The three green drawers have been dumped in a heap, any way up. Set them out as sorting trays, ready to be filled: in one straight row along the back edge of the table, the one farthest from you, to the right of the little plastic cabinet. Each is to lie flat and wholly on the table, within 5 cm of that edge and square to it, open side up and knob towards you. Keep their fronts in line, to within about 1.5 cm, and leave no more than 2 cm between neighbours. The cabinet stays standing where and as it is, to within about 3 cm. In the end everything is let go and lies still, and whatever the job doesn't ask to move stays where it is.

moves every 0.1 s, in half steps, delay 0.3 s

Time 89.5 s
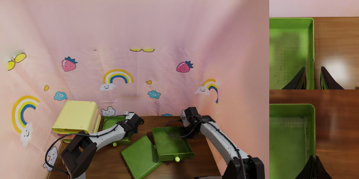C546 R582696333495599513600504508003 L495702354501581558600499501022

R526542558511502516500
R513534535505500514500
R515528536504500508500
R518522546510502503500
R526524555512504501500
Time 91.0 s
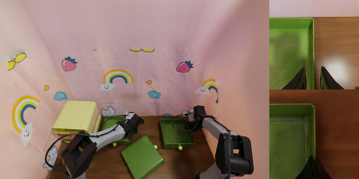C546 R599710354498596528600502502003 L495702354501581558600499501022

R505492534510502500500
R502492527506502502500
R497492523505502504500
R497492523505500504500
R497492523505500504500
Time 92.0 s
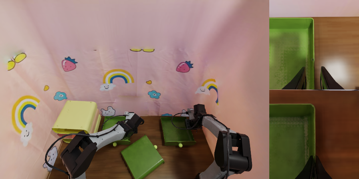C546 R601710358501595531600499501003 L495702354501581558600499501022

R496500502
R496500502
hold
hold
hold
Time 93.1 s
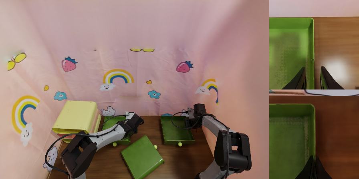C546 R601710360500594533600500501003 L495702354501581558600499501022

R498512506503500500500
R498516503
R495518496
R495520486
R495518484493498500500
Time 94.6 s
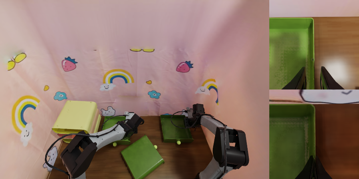C546 R601713364500593536600500500003 L495702354501581558600499501022

R502508491
R500506493498500499521
R499506492498500499521
R500500500501500498511
R505484514507500498500
R504482515507500498500
R504482515507500498500
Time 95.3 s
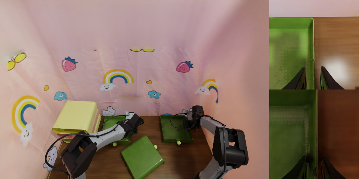C546 R601716361499595532600501500023 L495702354501581558600499501022

R502482517508500499500
R504482515506500499500
R502482514506500499500
R502484511
R501466496
R501442483
R494422478507490498500
R489414482512480497500
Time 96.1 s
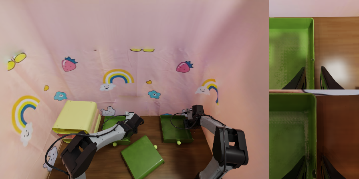C546 R601715362499594533600501500023 L495702354501581558600499501022

R477436480514468498500
R470458480512458497500
R461478473512450497523
R453494462508446496523
R449498458508444496511
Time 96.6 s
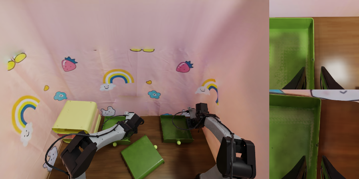C546 R600702358498593538600498509023 L495702354501581558600499501022

R446494462511444496500
R446492459514444495500
R446494459515444496500
R447496457515444496500
R445498456514446495500
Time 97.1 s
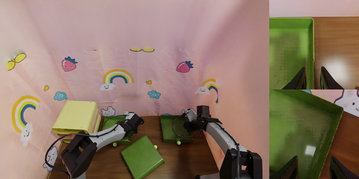C546 R593697353490589544592491539046 L495702354501581558600499501022

R444500455515446494500
R445502456516446495500
R445506456516446495500
R447508454516446495500
R445512453516446495500
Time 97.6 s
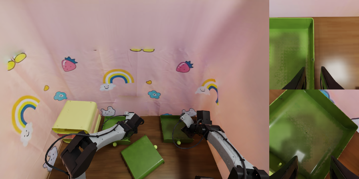C546 R584693346480584550574479565046 L495702354501581558600499501022

R445514453518446493500
R445516453518446493500
R445518453518448493500
R447520454518448493500
R447524454515448494500
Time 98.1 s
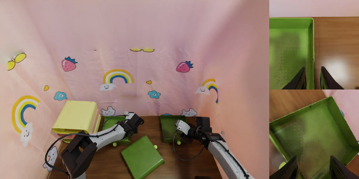C546 R575691340468578554548465580046 L495702354501581558600499501022

R449526454515448494500
R449528454518448493500
R449530454518448493500
R448532453518448493500
R451536453518448493500
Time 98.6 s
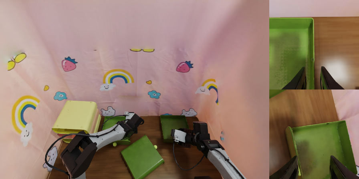C546 R567692334456573553519450584046 L495702354501581558600499501022

R452538451518450493500
R452540451516450495500
R453540449515450494500
R466534459508464496500
R472532461507466498500
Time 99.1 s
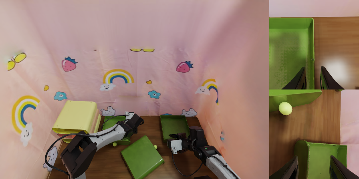C546 R558695328445567549490436576046 L495702354501581558600499501022

R474532465507470498500
R473534462505470496500
R478532463501474498500
R483532467500478500500
R484532468500480500500
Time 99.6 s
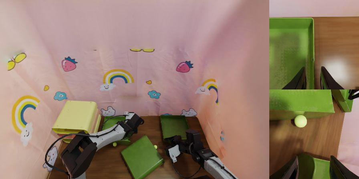C546 R552698323438565544471429564046 L495702354501581558600499501022

R483534467498480499500
R484534465497480498500
R485534466496482499500
R487532470494486501500
R492528474492490501500
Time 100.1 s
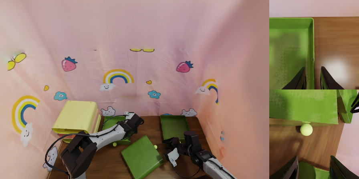C546 R549700321434563540462425555046 L495702354501581558600499501022

R495526476490492500500
R497524478490494500500
R497524478489496502500
R497524478489496502500
R497520480489496502500
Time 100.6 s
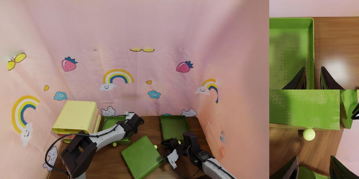C546 R547701320432563538459424551046 L495702354501581558600499501022

R497512488494498501500
R499506492
R501504496
hold
hold
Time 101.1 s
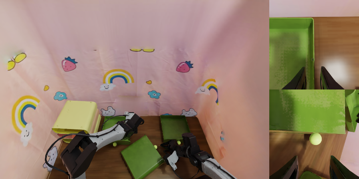C546 R547704317431564534458426553046 L495702354501581558600499501022

hold
R490504510499500502500
R480512520
R472520524498500503500
R473524522
R485518516497502500500
R489520514
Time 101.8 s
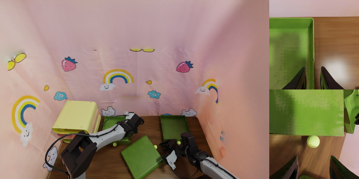C546 R545704318430563534458425551046 L495702354501581558600499501022

R489518514
R489520512
R492518511497504498500
R494518511497506498500
R492518511498506496500
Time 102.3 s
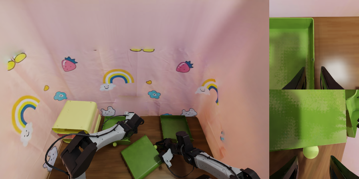C546 R540708321428561532459424551046 L495702354501581558600499501022

R492518511498506496500
R496518509498506496500
R501512508498506496500
R504510508498504496500
R505508506
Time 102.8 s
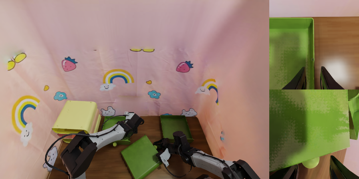C546 R537710322428561532459425551046 L495702354501581558600499501022

R502506507
R502504507
R502504507
R502500507
R501498506
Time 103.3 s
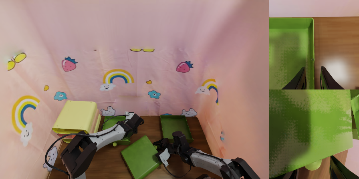C546 R537711322428562532459426553046 L495702354501581558600499501022

R499496504
R499496504
R499496504
R498496503
R498496503
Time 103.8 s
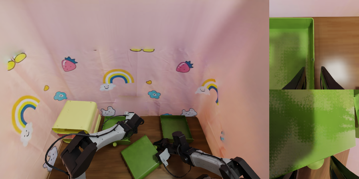C546 R537712323429563532458426553046 L495702354501581558600499501022

R498496503
R498496503
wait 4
R496502499
R490504497
R490504497
R493502500
hold
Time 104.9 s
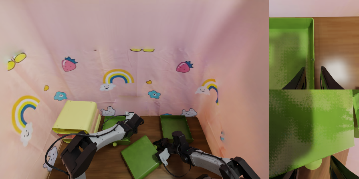C546 R537712323429563532458426553046 L495702354501581558600499501022

hold
R498500499502500501495
R498500499502500501495
R500502497500500500491
R501504496500500500491
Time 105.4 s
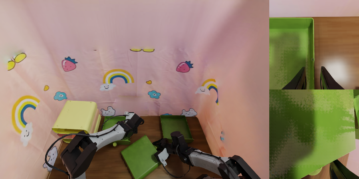C546 R536712323429563532458426553045 L495702354501581558600499501022

R502504497500500500491
R504504495498500499491
R502506494498500499491
R502506494498500499491
R502504494498500499491
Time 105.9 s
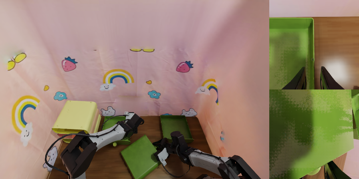C546 R535711323429562533459425552029 L495702354501581558600499501022

R502504497498500499495
R502504497500500500495
R502502497501500498495
R502502497501500498506
hold
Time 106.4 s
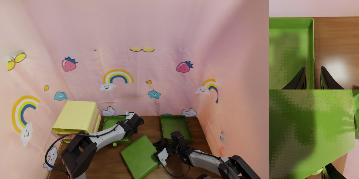C546 R535712323429562533459426553024 L495702354501581558600499501022

hold
hold
hold
hold
hold
L505482494503510500514
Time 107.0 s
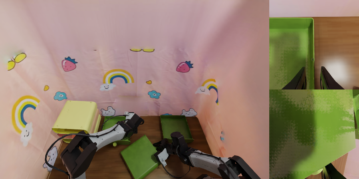C546 R535712323429562533459426553024 L495702354501581558600499501022

L509466484504520498514
L513442472510534497506
L518428466512544497500
L520428460514550498500
L521432459516554499500
L519440455516554502500
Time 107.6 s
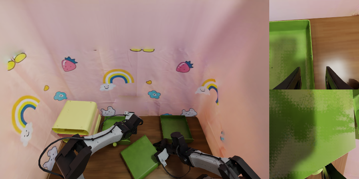C546 R535712323429562533459426553024 L495696352507580560600497492035

L518442453518554503500
R499490502 L517444451520554503500
R499478502 L515444451522554501500
R496462505 L513448447523552503500
R493444512 L513450447525552504500
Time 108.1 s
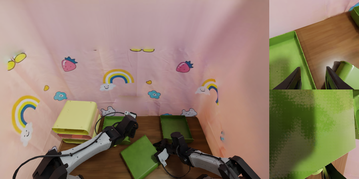C546 R535712323429562533459426553024 L497683344526573564593497464035

R490420523505502506500 L511454446526550505500
R487400528507502510500 L510456447529550505500
R496384542506512515500 L510460447529546505500
R508380552503522520500 L509462449529544505500
R510400550503524520500 L509476462522536504500
